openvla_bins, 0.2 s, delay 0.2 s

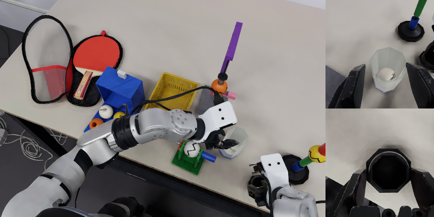R 245 198 652, -6 7 100, 99 -14 7, 50. L 165 58 618, 84 12 53, 18 86 -48, 48. Camera 687, 0 -48 -88

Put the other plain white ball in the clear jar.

128 125 120 140 128 124 128 108 126 127 121 126 133 145
